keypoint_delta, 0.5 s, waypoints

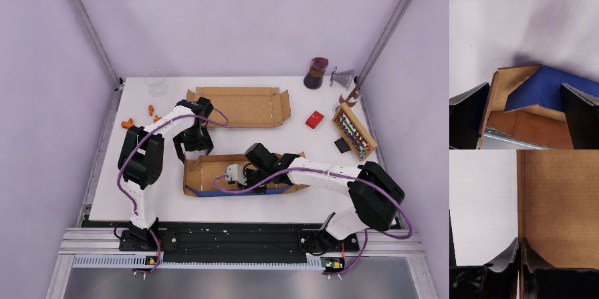R 64 915 345, -57 82 -1, -3 -1 100, 3. L -137 914 486, -15 99 5, 93 13 34, 85. Camera 966, -2 87 49, 100 2 0

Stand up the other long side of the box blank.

R498501504501501513502500504 L529493497440505480505480436
